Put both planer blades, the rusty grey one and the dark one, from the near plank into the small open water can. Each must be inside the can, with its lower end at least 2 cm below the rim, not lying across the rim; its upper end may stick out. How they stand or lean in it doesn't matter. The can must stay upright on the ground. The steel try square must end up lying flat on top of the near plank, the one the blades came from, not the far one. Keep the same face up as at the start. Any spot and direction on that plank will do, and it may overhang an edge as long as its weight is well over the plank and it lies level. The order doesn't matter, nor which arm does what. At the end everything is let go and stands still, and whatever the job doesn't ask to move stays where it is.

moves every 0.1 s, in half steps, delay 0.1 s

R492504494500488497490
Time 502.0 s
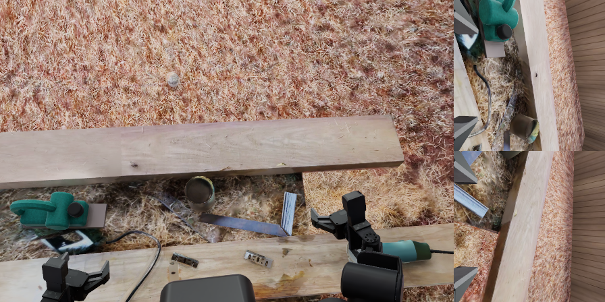C565 R562768335475558577595498532107e565759218 L400768301518557581598499479107e416739178

R482508487500478494490
R479518478497470491492
R473520476497464491500
R475520474497462491500
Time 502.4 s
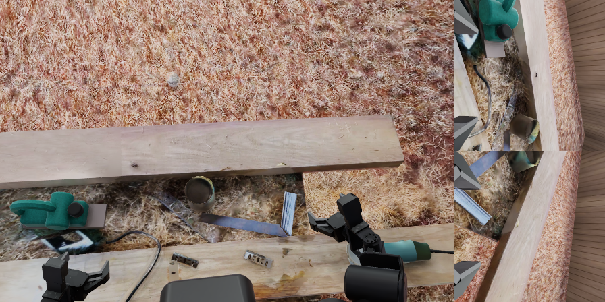C565 R557769333463559572587494549097e570755215 L400768301518557581598499479107e416739178

R475520474497462491500e557460484
R476522476499462490500e555462491
R475522474497462489500
R472522474496464490500
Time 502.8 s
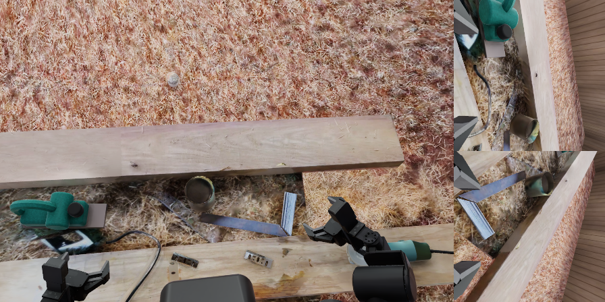C565 R552772328448562559569489572097e581748212 L400768301518557581598499479107e416739178

R473520476499462490500
R473520476499462490500
R473520476497462491500
R473518476497462491500
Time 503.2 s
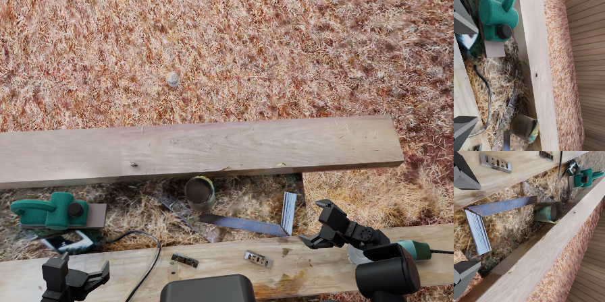C565 R545775323438566542545486588097e589742215 L400768301518557581598499479107e416739178

R475518477499464490500
R473518478499462490500
R472518477499462490500
R473516478500462492500
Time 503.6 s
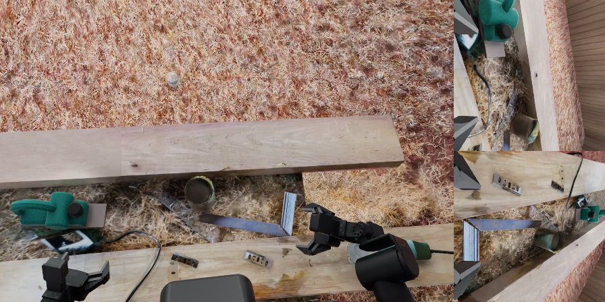C565 R540779318434571524518485597097e596738221 L400768301518557581598499479107e416739178

R472516477500462492500
R475518480500462489500
R472516480499460490500
R472514480500462492500
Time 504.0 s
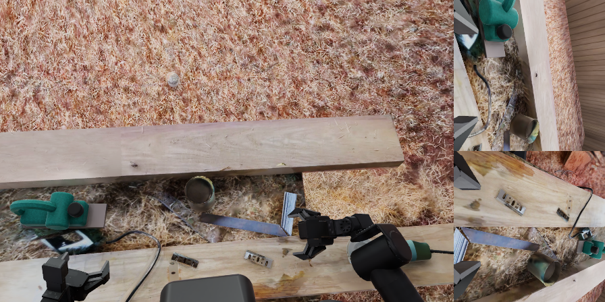C565 R534782313434575504489485598097e602734230 L400768301518557581598499479107e416739178

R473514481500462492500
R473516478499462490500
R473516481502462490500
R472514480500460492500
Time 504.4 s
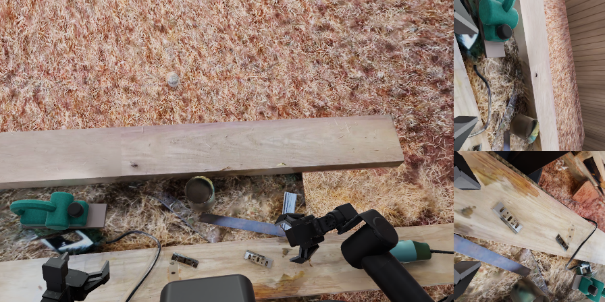C565 R528785308441580486461487591097e603734241 L400768301518557581598499479107e416739178

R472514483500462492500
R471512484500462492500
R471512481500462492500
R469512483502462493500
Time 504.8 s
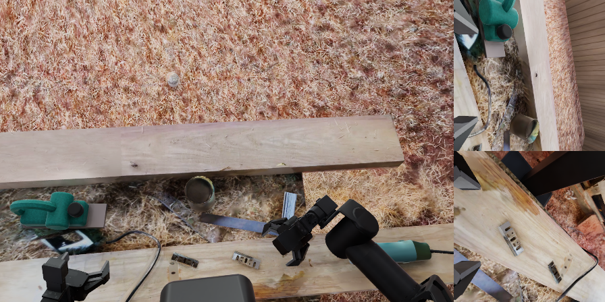C565 R523788303453583470436491576096e600737251 L400768301518557581598499479107e416739178

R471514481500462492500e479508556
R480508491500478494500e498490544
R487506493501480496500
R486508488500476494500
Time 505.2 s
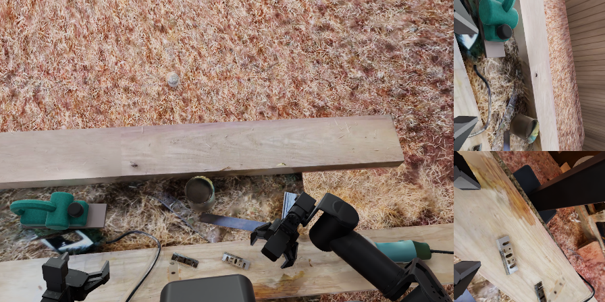C565 R518791300465585461420494560096e597739260 L400768301518557581598499479107e416739178

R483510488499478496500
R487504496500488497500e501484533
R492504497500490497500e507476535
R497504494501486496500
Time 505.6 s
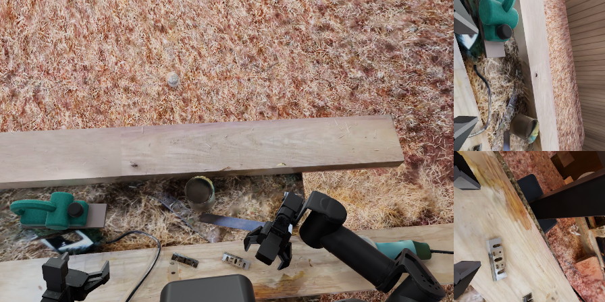C565 R515792297472586457413497550096e594740265 L400768301518557581598499479107e416739178

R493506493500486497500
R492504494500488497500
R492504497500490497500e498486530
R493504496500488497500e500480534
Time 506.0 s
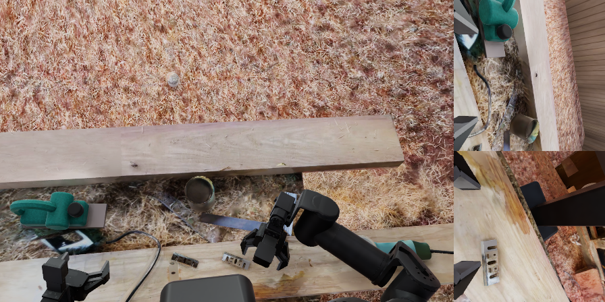C565 R513793296478586454409499542096e593739269 L400768301518557581598499479107e416739178

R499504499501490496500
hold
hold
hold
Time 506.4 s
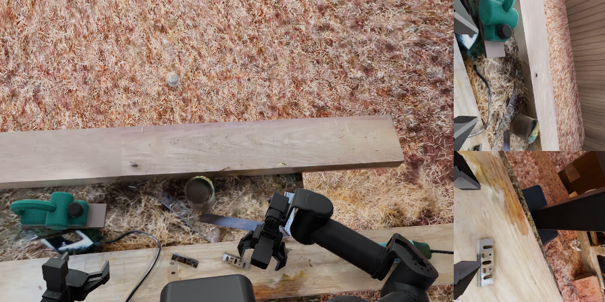C565 R512793295481587454407500537096e592738273 L400768301518557581598499479107e416739178

hold
R473500501
R449502502
R455500499
R466500500e485492531
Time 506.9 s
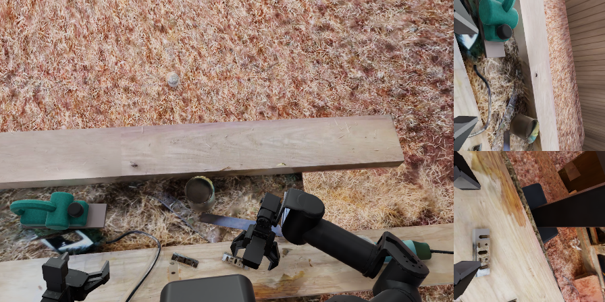C565 R507794296481587454407500537096e588740275 L400768301518557581598499479107e416739178

R467500501500498500500e488486537
R472500502
R476500501
R480500500
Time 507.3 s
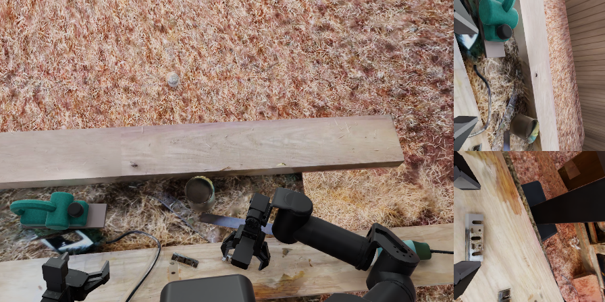C565 R500794296482587454407500536096e585739280 L400768301518557581598499479107e416739178

R484500501e494486523
R487500501e497480525
R493500504
R490500501
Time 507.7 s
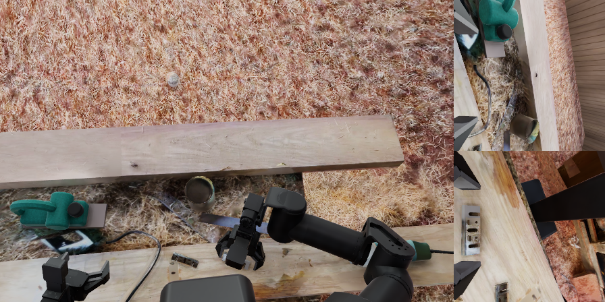C565 R497794296482587454407500536096e584738284 L400768301518557581598499479107e416739178

R487500498
R489500500e496488515
R494500500e498486516
hold
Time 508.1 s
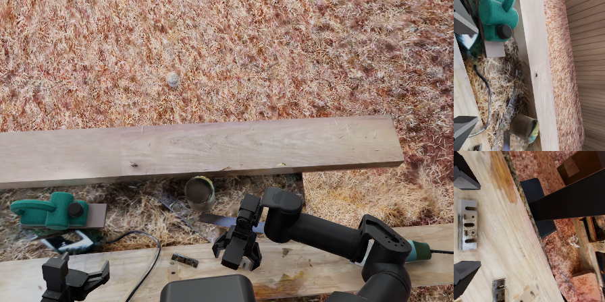C565 R495794296482587454407499536096e582737285 L400768301518557581598499479107e416739178

hold
hold
hold
R500512500
R500522500
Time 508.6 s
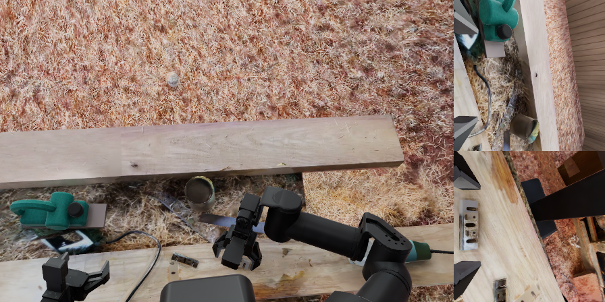C565 R495794296482587454407500536096e582737286 L400768301518557581598499479107e416739178

R501524499
R501520496
R500516497
R500514497e500492508
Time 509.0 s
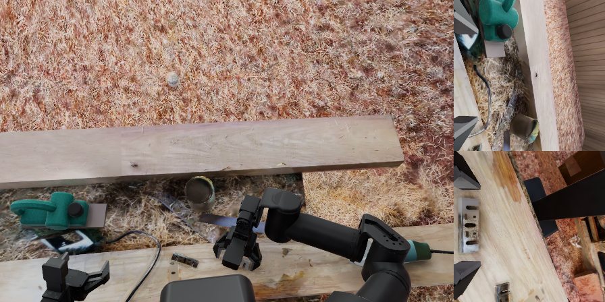C565 R495798296482587454407500536096e582737286 L400768301518557581598499479107e416739178

R500512497e498490510
R504510501
R501512501
R500508500
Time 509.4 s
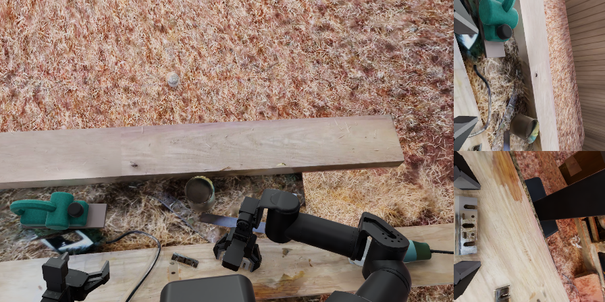C565 R495800296482587454407500536096e582736287 L400768301518557581598499479107e416739178

R499504499499500501460
R499502499499500501460
R500502500499500499460
R500506497500500500460
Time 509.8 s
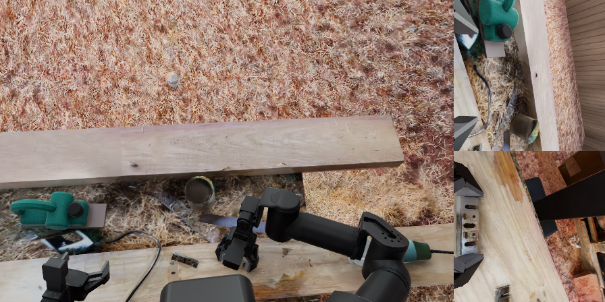C565 R495800296481586453407499536082e582736287 L400768301518557581598499479107e416739178

R501506499500500500460
R501506499500502500460
R501506499
R501506499
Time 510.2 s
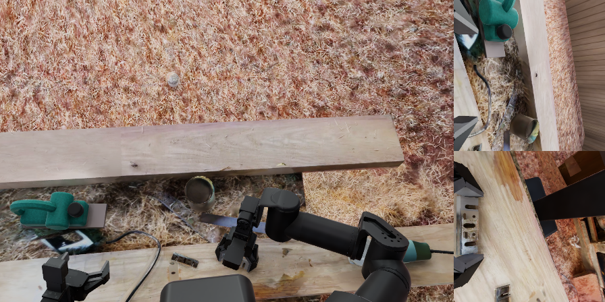C565 R495800296481586453407499536082e582736287 L400768301518557581598499479107e416739178

R501506499
R501506499
R501506499
R501506499
R501506499
R501506499
R501506499
R501506499
R501506499
R501506499
R501506499
R501490499500504497490
R500472497500508497490
R497464506500518500490
R496468515501530501490
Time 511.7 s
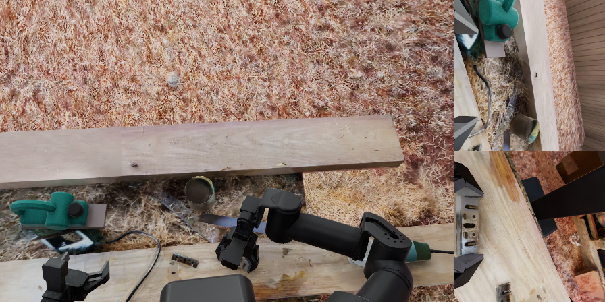C565 R495797296480586454409501541081e583736286 L400768301518557581598499479107e416739178

R496484518501536501490
R496494518499536501490
R496500518499536501490
R494500520500536500490
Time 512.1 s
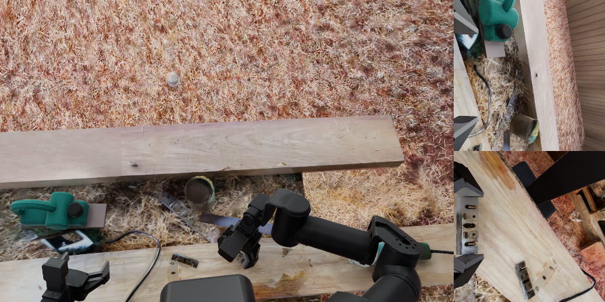C565 R494794301468587461423500563081e587734283 L400768301518557581598499479107e416739178

R496500518500536500490
R494498520499536501490
R496500518499536501490
R494500520500536500490
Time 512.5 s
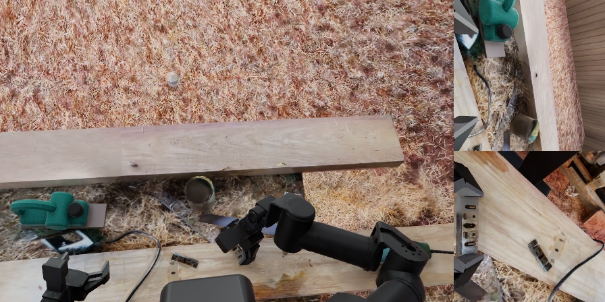C565 R493794306459587471443500582081e589736280 L400768301518557581598499479107e416739178

R494504517500536500490
R493506518500536503490
R494504506499520501490
R496508499499508501490
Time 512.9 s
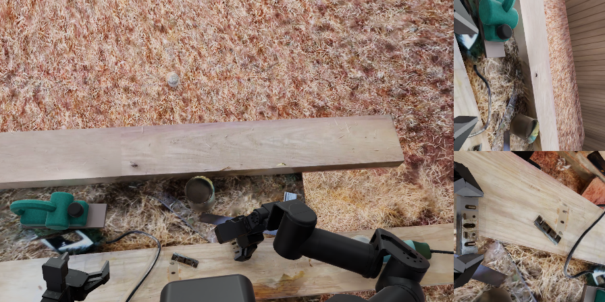C565 R492795310453587483466500594081e590738276 L400768301518557581598499479107e416739178

R497512500500506500490
R500514500500506500490
R499512501500506500490
R499512501
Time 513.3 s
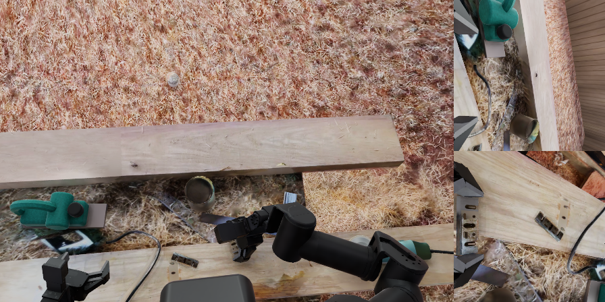C565 R492798310452587485470500595081e589739275 L400768301518557581598499479107e416739178

R499510501500506500490
R499512501500506500490e496512487
R499508499
R499504499499502501515
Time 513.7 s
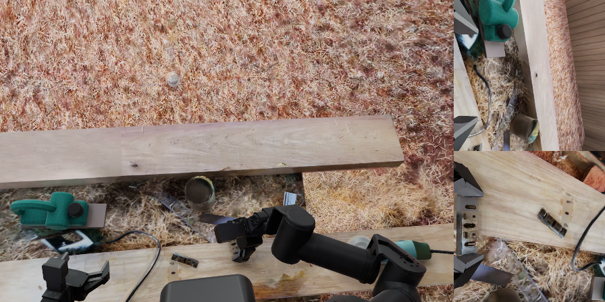C565 R492800310452587487473500596081e588741274 L400768301518557581598499479107e416739178

R500500500501502501515
R500500500500500500513
R499500499500500500505
hold
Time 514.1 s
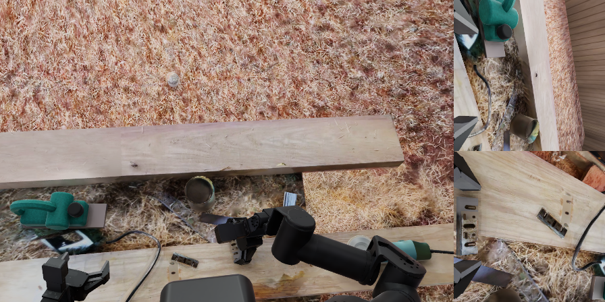C565 R492800310451586487474500597095e588741273 L400768301518557581598499479107e416739178

hold
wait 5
R500484500500488500500
R500468500500476500500
R504468510501468499500
